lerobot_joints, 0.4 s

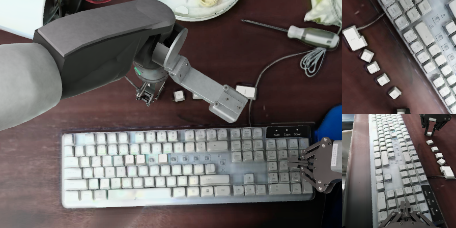R joints -22 48 -9 -106 9 3 55, 274 -131 34, 16 78 -60, 98 -19 1, 0. L joints -91 21 129 -83 -25 21 -49, 415 99 15, 0 0 -100, -85 52 0, 15. Camera 165 80 985, 21 -1 -98, -3 -100 0
{"right_j1.pos": -21.8, "right_j2.pos": 48.1, "right_j3.pos": -9.1, "right_j4.pos": -106.5, "right_j5.pos": 9.5, "right_j6.pos": 3.0, "right_j7.pos": 55.3, "right_grip.pos": 0, "left_j1.pos": -91.2, "left_j2.pos": 21.0, "left_j3.pos": 129.0, "left_j4.pos": -83.4, "left_j5.pos": -25.3, "left_j6.pos": 20.9, "left_j7.pos": -49.1, "left_grip.pos": 21}

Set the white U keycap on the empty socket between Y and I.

{"right_j1.pos": -21.9, "right_j2.pos": 48.2, "right_j3.pos": -9.2, "right_j4.pos": -106.2, "right_j5.pos": 9.3, "right_j6.pos": 3.4, "right_j7.pos": 55.2, "right_grip.pos": 0, "left_j1.pos": -94.0, "left_j2.pos": 28.9, "left_j3.pos": 123.7, "left_j4.pos": -97.6, "left_j5.pos": -28.5, "left_j6.pos": 36.6, "left_j7.pos": -47.9, "left_grip.pos": 12}
